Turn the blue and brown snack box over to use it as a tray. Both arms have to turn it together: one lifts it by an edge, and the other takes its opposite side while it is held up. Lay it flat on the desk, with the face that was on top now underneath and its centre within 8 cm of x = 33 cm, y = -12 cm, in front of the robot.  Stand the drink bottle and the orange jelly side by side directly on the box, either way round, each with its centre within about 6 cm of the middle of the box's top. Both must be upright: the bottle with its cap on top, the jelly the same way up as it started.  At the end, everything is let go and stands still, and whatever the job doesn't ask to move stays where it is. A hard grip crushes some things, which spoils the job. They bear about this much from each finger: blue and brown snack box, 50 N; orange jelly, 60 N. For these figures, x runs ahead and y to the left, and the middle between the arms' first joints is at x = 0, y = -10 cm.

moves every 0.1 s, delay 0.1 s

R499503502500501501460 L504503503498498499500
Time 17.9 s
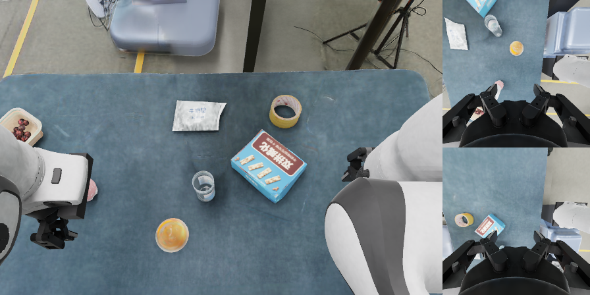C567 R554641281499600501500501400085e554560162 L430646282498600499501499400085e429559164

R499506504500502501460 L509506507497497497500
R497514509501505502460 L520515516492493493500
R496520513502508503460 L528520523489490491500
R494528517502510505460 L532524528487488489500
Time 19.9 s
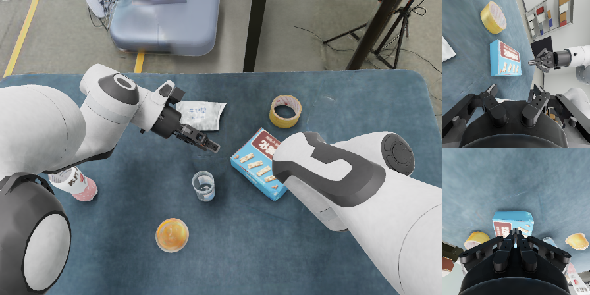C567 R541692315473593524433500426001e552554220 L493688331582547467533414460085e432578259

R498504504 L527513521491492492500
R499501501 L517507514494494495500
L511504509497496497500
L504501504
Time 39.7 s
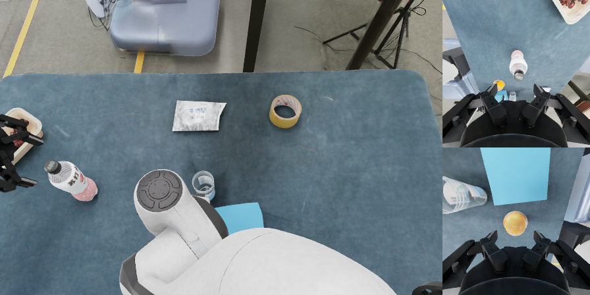C567 R463698281488599500500500400085e534558224 L397658308537593504492499600085e424552208

hold
hold
hold
R499507500501499500500 L494502503500498501477
R498515501501498500500 L489505506500497501477
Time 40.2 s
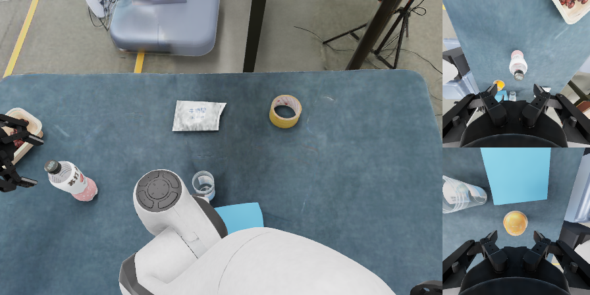C567 R463698281488599500500500400085e533559225 L397658308537593504491499600083e424552208

R498525501500497501500 L493514506500498500481
R497528501500497501500 L501521504499500500490
R497525502 L507522502
R497521501 L508519502
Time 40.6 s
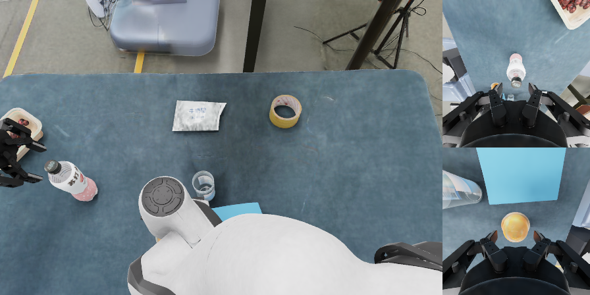C567 R462708281487599499504500400085e530563231 L395664310537593504489500599062e422553212

R497515501 L507515501
R497513501 L506514500
R498507501 L504507500
R499502500
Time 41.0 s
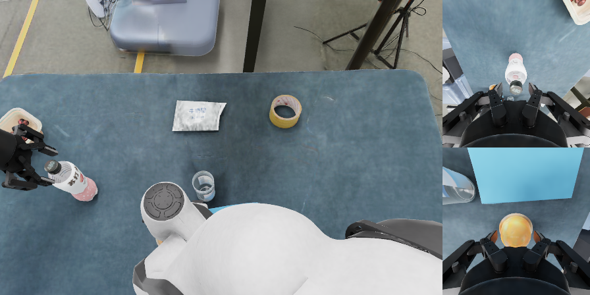C567 R461715281487599500504500400085e526566236 L398671310536593504489500599062e422553215

R501498500 L500498501
R501498500
hold
hold
R501499500500500499460 L500499499500500499460
